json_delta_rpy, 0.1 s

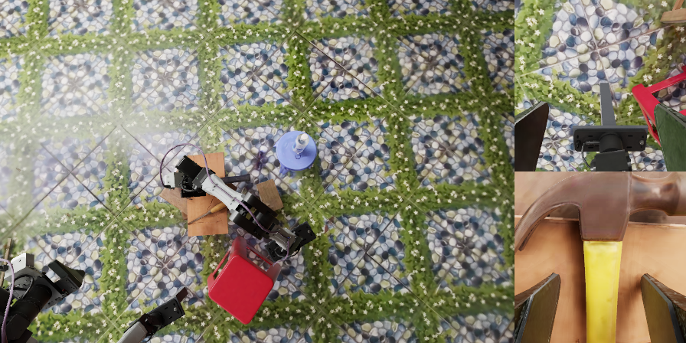R 406 -73 400, 20 50 -84, 93 -36 0, 67. L 273 350 686, 46 -1 -89, 1 -100 2, 87. Camera 165 -240 1483, 15 -8 -99, -49 -87 0

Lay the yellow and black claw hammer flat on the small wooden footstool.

{"right": {"position": {"x": 0.9, "y": 0.5, "z": 1.8}, "rotation": {"roll": 0.2, "pitch": -0.3, "yaw": 0.0}, "grip": 0.76}}
